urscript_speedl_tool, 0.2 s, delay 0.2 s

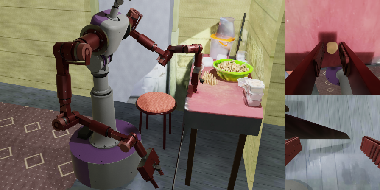R 90 1079 1001, 48 86 -18, -34 -1 -94, 92. L 361 785 1523, 0 100 -1, -33 -1 -94, 23. Base. Head 47 47. Camera 804, 0 48 88, 100 0 0

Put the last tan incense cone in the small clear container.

speedl(in_tool([0.000, 0.000, 0.000, 0.00, 0.00, 0.00]), a=5) # right
rq_move(0) # right
speedl(in_tool([0.000, 0.000, 0.000, 0.00, 0.00, 0.00]), a=5) # left
rq_move(215) # left
set_base([0.000, 0.000, 0.00])
set_head([0.00, 0.00])
